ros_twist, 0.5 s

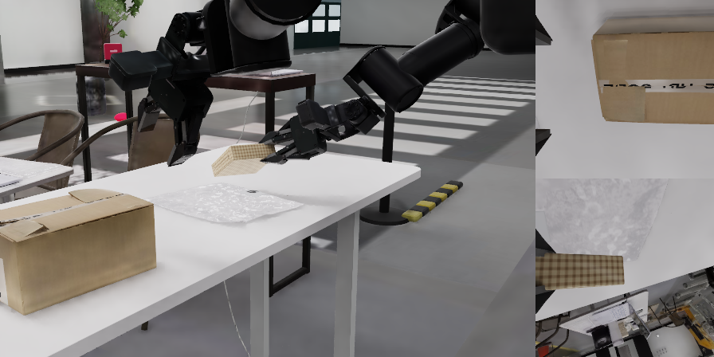R 492 -43 104, 85 31 -42, 50 -23 84, 24. L 419 318 185, 53 -4 -85, 85 -6 53, 75. Camera -291 961 373, 59 -77 -25, -79 -61 0

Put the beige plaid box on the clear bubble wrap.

right_twist: {linear: {x: 0.019, y: 0.061, z: -0.051}, angular: {x: -0.15, y: -0.23, z: 0.12}}
right_gripper: {position: 0.017}
left_twist: {linear: {x: 0.000, y: 0.000, z: 0.000}, angular: {x: 0.00, y: 0.00, z: 0.00}}
left_gripper: {position: 0.075}
